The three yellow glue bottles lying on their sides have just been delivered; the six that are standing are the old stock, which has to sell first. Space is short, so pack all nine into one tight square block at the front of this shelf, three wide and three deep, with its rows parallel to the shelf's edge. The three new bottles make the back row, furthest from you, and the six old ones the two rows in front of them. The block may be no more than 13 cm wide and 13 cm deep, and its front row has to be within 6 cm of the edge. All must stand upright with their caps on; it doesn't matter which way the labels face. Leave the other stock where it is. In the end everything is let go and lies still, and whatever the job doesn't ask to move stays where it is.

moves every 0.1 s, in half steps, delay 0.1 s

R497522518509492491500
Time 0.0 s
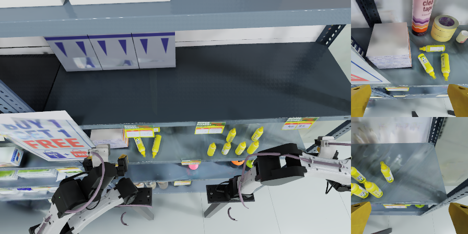C559 R626692330497555584600502503094 L433691323499554584600499502094

R494544538519482485500
R483550556525474480500
R479544570532470475500
R484522552527478480500
R477512555527480480500
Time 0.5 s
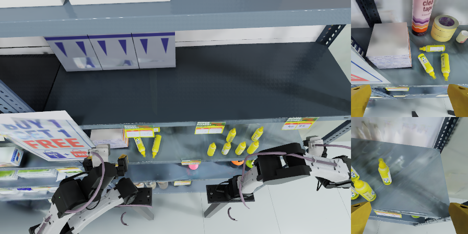C559 R624703337491547588599491515094 L433691323499554584600499502094

R474510565530478474500
R471504554525480482500
R463492555525480482500
R462490563526478476500
R461488555523480481500
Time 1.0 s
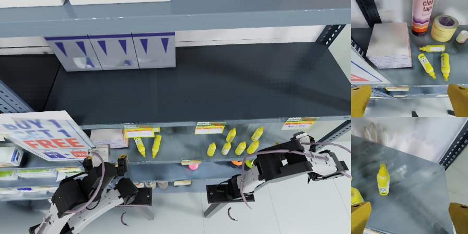C559 R619708348484537591593475526094 L433691323499554584600499502094

R451476555523480481500
R449472557526478478500
R450470549521480483500
R444472548520480487500
R441472552523478483500
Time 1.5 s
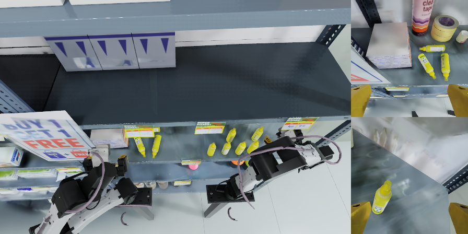C559 R611709360475530592582457537094 L433691323499554584600499502094

R445474544518480489500
R439474543518480491500
R436476547520478487500
R438478537515480492500
R434480534511480496492
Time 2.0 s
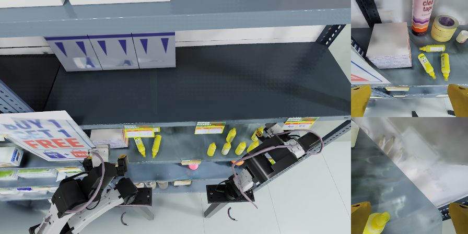C559 R601708371465523591567438541094 L433691323499554584600499502094

R431482540512480490492
R431482542512480488495
R428488535508482489493
R426494533504486488493
R420494532502486484500
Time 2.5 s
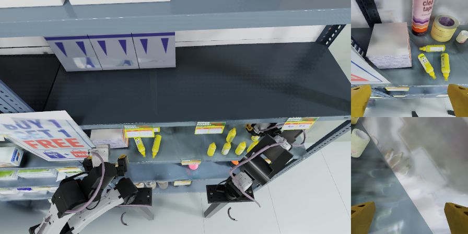C559 R587707380453519586553428545082 L433691323499554584600499502094

R446494522500492488500
R448490520500494484493
R440486523503494480493
R425482527506490477500
R449486518503496482500
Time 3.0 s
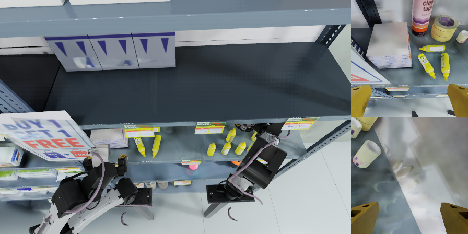C559 R571707385445523580540423550074 L433691323499554584600499502094

R451488513501498480494
R442486511501498478494
R424482508504494474500
R448484506505498479500
R452498499503498478493
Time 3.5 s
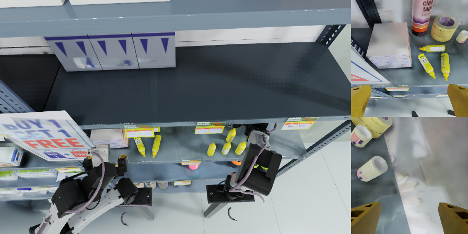C559 R556706388442529576527419552069 L433691323499554584600499502094

R442508493502496476493
R427512489502494472500
R453504493506498477500
R457510489506498477493
R452520484504496474493
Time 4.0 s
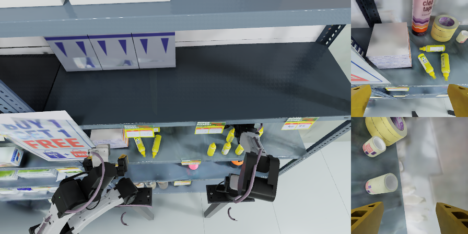C559 R543708386440537571513417554061 L433691323499554584600499502094

R437526478505492470500
R458518483506498477500
R462520484506498477494
R456524481506496475494
R443528475507492471500
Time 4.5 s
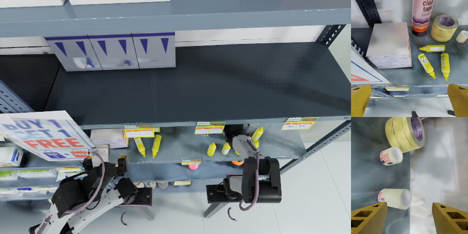C559 R530715382441546566497417555052 L433691323499554584600499502094

R464516484508496477500
R468514485508498475493
R461518480508496473493
R446528469509492471500
R469520479508496477500
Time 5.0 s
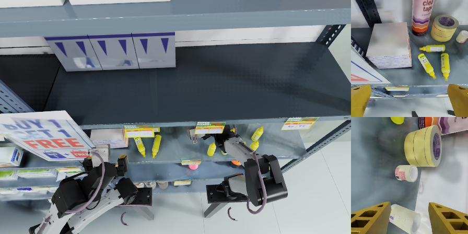C559 R517721376442555560479418554044 L433691323499554584600499502094

R471520481506498477493
R461520476506496473493
R447528465505490468500
R470520483504496476500
R470512485506498475500
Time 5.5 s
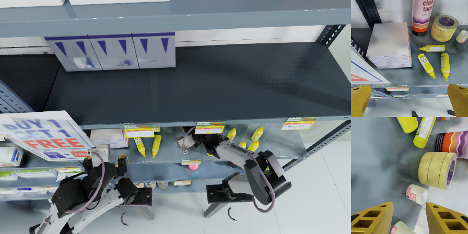C559 R506728367445563554461423550038 L433691323499554584600499502094

R458506481508494473500
R443502475510490473500
R441496479513490472500
R439496476513490470500
R444492481512492474500
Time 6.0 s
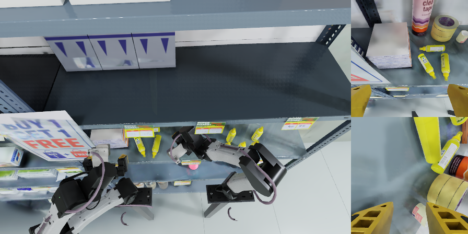C559 R496734357453574548440433545038 L433691323499554584600499502094

R442490483512494474500
R438488480512492474500
R444486483512494478500
R446486483512492478500
R448486484512492478500
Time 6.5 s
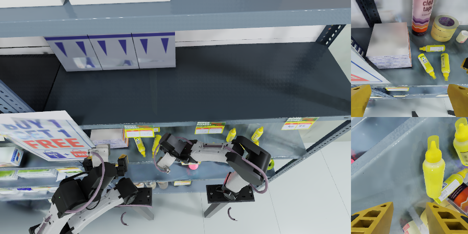C559 R485737348464583543422448535038 L433691323499554584600499502094

R446486485511492479500
R460482496510496489500
R468480499510498489500
R472482498510496487500
R466484497510494489500
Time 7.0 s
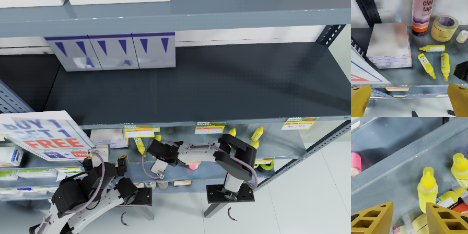C559 R478739343474587542413460528038 L433691323499554584600499502094

R470484497509496491500
R474482500509496491500
R474482500509496493500
R475482502508492485500
R478484501508488477500
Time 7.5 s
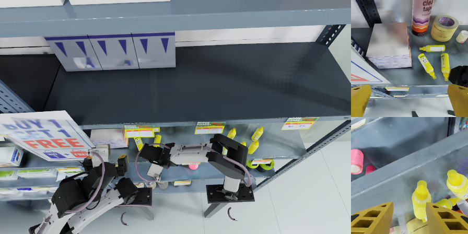C559 R475739340480588542408468523038 L433691323499554584600499502094

R475482502510486477500
R477482506510488487500
R482480509510494498500
R488482510508496499500
R491484509508498499500
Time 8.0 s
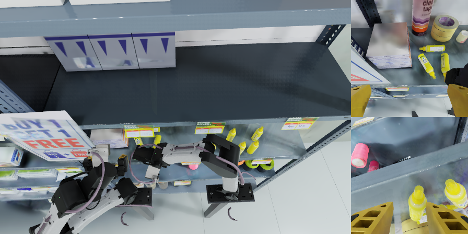C559 R473739339487590542404478518038 L433691323499554584600499502094

R491484509506498499500
R489484508506498501500
R491486507506498501500
R495492503
R498496502
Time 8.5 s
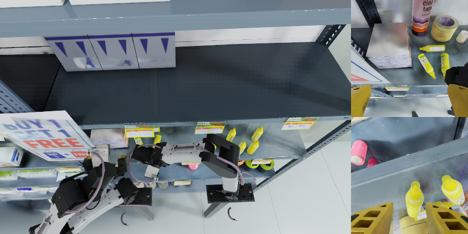C559 R472737340487589544404478517038 L433691323499554584600499502094

hold
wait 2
R495512507
R490522515
R489530519
R491528517
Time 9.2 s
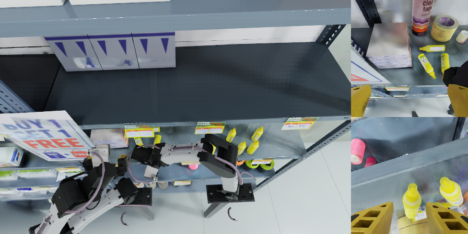C559 R471739341487588545404478515038 L433691323499554584600499502094

R495522517
R497520518
R497518518
R498518516
R498518516
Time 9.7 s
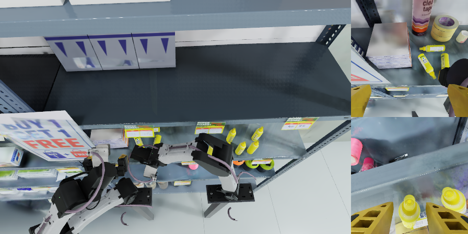C559 R469743343487588545403478515038 L433691323499554584600499502094

R498514514
R498510512
R499506508
R499504508
R499504506
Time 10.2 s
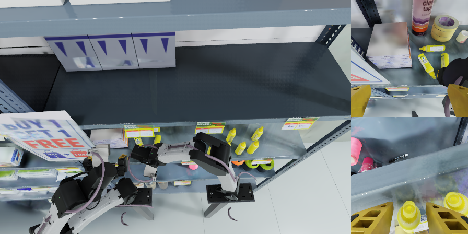C559 R469745344487588545403479514038 L433691323499554584600499502094

R499504506
R501504504
hold
hold
hold
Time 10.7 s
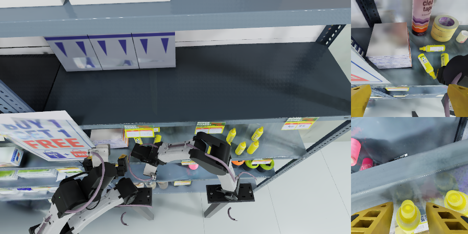C559 R469745345487588545404478516038 L433691323499554584600499502094

hold
hold
hold
R502502500500500500472
R502502500500500498472
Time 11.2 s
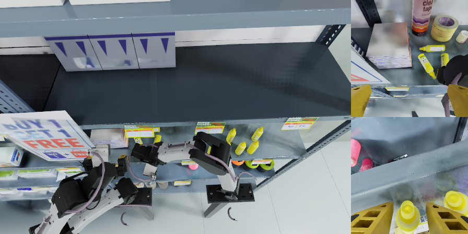C559 R469745345486589544404477516031 L433691323499554584600499502094

R502502498500500498487
R502502500500500498491
R502502500500500498491
R502502500500500498492
R502484500
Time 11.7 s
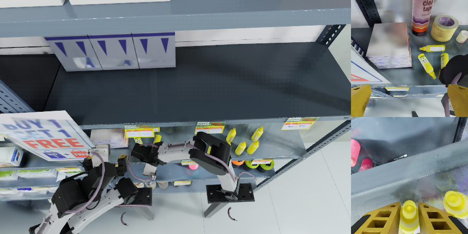C559 R468745345486588544404477515019 L433691323499554584600499502094

R502468500
R504466503498508510490
R501464506498516524490
R504454511496524536490
R513446510494528542490
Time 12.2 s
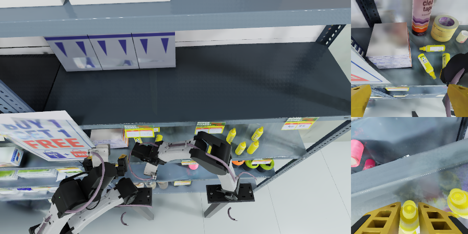C559 R470745345487589543405477519019 L433691323499554584600499502094

R511446508493532547490
R507452505492534549490
R508458501488536549490
R510458500486536548490
R510452500486538548490
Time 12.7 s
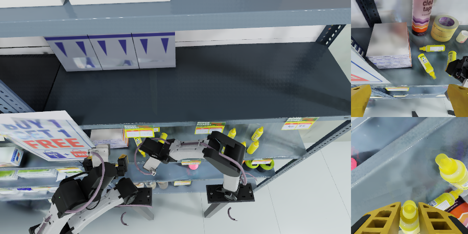C559 R472740347473586544419455538019 L433691323499554584600499502094

R508448499486538550490
R506448501484538550490
R508452501482538550490
R510456502480536550490
R512458502480536550490
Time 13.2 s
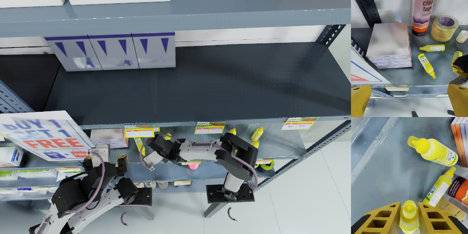C559 R474734349461580545444440558019 L433691323499554584600499502094

R512458502478536549490
R510460500478536549490
R510460500478534549490
R512462500478534549490
R514462502478534551490
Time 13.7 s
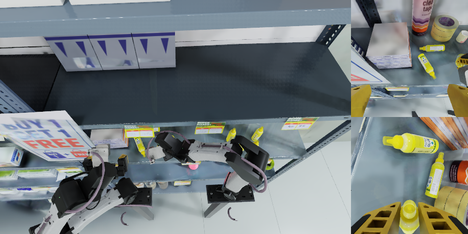C559 R476730350450574546475437574019 L433691323499554584600499502094

R516462502478534551490
R518464503476532551490
R518464503476532551490
R516466504477528547490 L515524508492494497500
R514468504477526543490 L532548515487488494500
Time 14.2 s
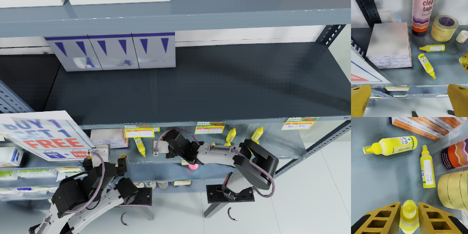C559 R480727353442564550508444582019 L433692323499554584600499502094

R512470504480522539490 L543564521481484491500
R512470502480518537490 L545574521475484490487
R512472502480518535490 L547578522473486490487
R512472504480516535490 L547578523474484486493
R508474499485512530490 L532560517479484489500
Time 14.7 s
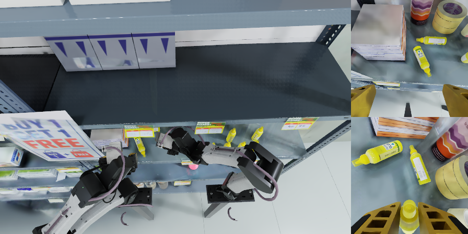C559 R482724356437558552531457585019 L441704328495564577599495511082

R510474502486512528490 L530562517478486488473
R512474502485512530490 L535568522478486486473
R515472506483514534490 L539580524474484488487
R512472502486512528490 L530566515477488490500
R510474502486512528490 L528564514478486488479
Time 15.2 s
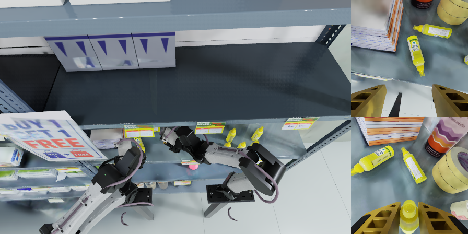C559 R485723358435554553544470585019 L449717334492574567597491521055

R512472504485512532490 L531566521478482484479
R515474506485514532490 L531576523474482486490
R512474502486510528490 L522566514475484490500
R507476497485510530490 L517554511476484488500
R504476499485510530490 L514544512476484486500
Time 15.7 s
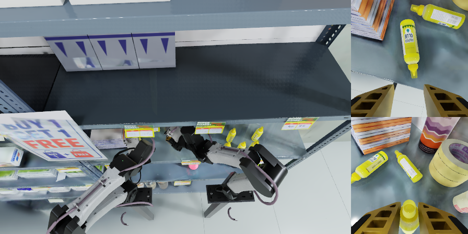C559 R488722361433551554555484582019 L455728339491583555594489532035

R505478497485510530490 L512542512476484486500
R505480497486510526490 L515534510480488487500
R500486500491506521490 L513516508490492488500
R495488505496504516490 L509502505495496491500
R493494507496502512490 L507494507501496492500
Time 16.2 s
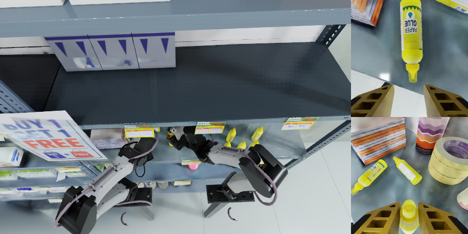C559 R488721362431547555561497579019 L456737340490590542591491540035

R493504507497500508490 L505492509503496494500
R491500509499500508490 L505492509503496494500
R491496509499500506490 L505492509503496496500
R493494505 L505492509
R495494503 L505492509
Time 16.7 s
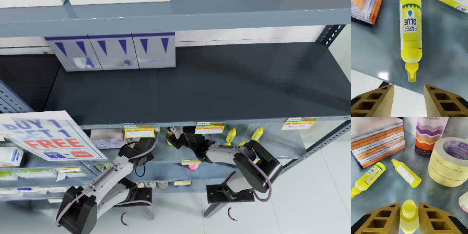C559 R487722364430545555562499579019 L456737340492591541591490541035

R496494501 L503492507
R496494501 L502496502
R496494501
R496494501
R498494500
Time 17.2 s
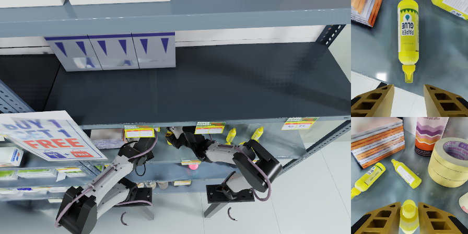C559 R487722364430546555562499579019 L457735341492590542590488542035

R498494500
R498494500
R496494499
R496494499
R496494499
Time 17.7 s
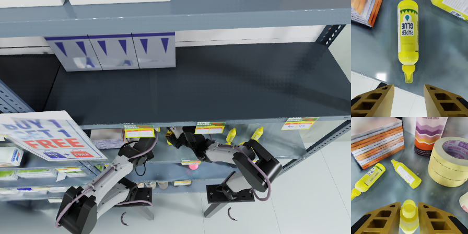C559 R487722364430546555562500578019 L457735341492590543590488542035

R498494500
R498494502
R500494502
R500494502
R497498504 L497516508
R497500506 L496528514
R497502506504500501490 L492538511
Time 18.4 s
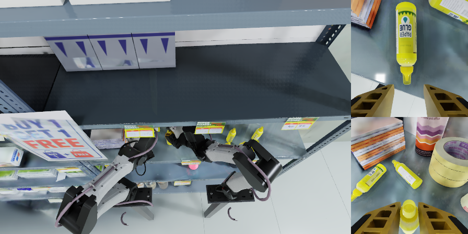C559 R487722364430545555562501579019 L457735343493589544590486542035

R497502506 L488546498493502503500
R499504506 L487546490491502505500
R499504504 L487540490491504503500
R499504504 L487538490491504503500
R499504506 L488538488491504503500
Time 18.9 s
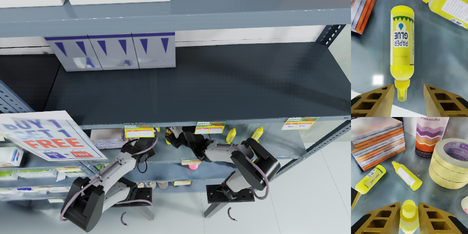C559 R486722365429544555562501579019 L457740347493589545589485543035

R499506506 L490538488491504505500
R499506504 L490536486491502505500
R502506502 L490530484493502503500
R502506502 L489524482493502503500
R502506502 L489522482493502503500
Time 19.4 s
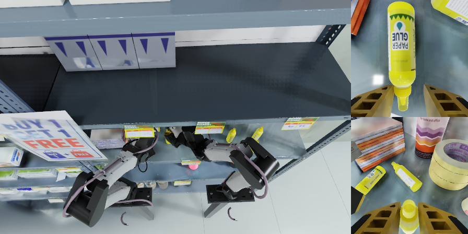C559 R485722365429544555562501579019 L457743348493590544589486543035

R502506502 L490520484493502503500
R504506503 L490520484493502503500
R504506501 L492516487
R504506501 L495510491
R504504501 L499504496
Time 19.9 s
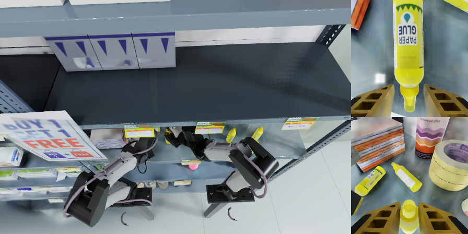C559 R485722366429544555561501579019 L456745346492591542589488543035

R504506501
R504504501
R504504501
R504504501
R502504500
R502504498500500498514 L500500500502500500475
R502504498500500498513 L500500500502500500475
R502504498500500498510 L500500500500500500488
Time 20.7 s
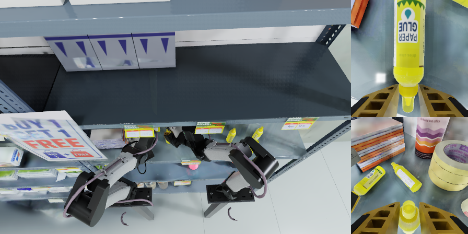C559 R485722366429544555561500579026 L456745346492591541590489543021

L500500500500500500491
L500500500500500500491
L500498500500500500491
R503486496 L500482500
R505472495 L500466502
R521456481 L503462507503508509490
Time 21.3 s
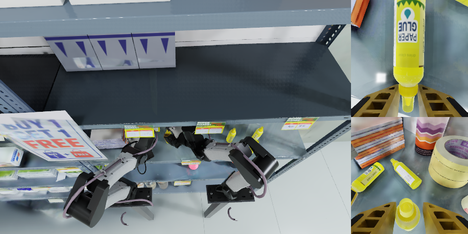C559 R486724365430547554561500579031 L455745344491591540590490543019

R535440473509500509500 L509460520508514515490
R556446476508500511500 L510462526508520524490
R574470481503498509500 L510464526508522530490
R563484486501496508500 L506470523508520528490
R558484489501492508500 L505472523508518528490
